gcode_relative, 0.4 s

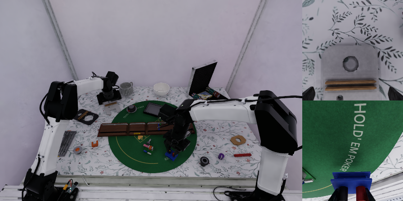R 172 -84 59, -18 17 -97, -64 -77 -1, 33. L 547 291 42, 45 18 -88, 41 -91 2, 94. Camera -167 -1 655, 76 2 -65, 2 -100 0

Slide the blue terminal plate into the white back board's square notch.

T1 G91 G1 X-0.6 Y0.8 Z-2.0 A0.2 B0.3 C-0.2 S23.7
T2 G91 G1 X-0.2 Y0.7 Z0.3 A0.0 B0.1 C0.0 S94.6
